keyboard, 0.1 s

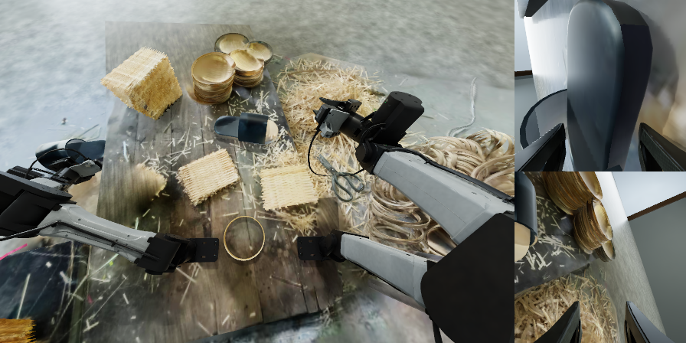R 195 348 349, -57 21 80, 24 -88 41, 34. L -750 596 279, -27 49 83, 22 87 -44, 57. Camera 631, 1 93 36, 100 -1 0

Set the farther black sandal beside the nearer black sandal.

L> d7 r14 s8 i1 e1 j1 x1
